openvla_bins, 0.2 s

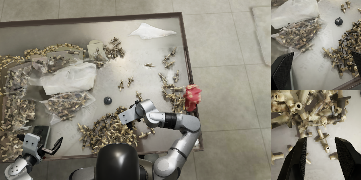R -10 107 933, -30 21 93, -43 -90 6, 37. L -318 170 769, 28 -52 80, 94 30 -14, 82. Camera 985, -1 -31 -95

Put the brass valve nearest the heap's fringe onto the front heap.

138 111 135 110 132 184 113 128 128 128 128 128 128 255
